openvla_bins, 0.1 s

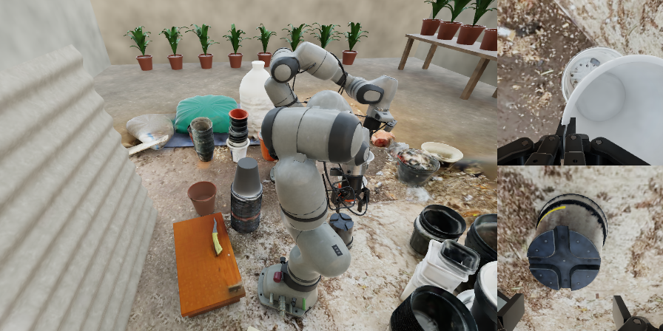R 414 194 995, 2 95 30, 100 -3 3, 88. L 583 -86 1228, -11 87 48, -63 32 -71, 4. Camera 932, 0 -80 -60

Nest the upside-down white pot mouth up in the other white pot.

127 129 129 125 128 128 255 128 128 128 128 128 128 0
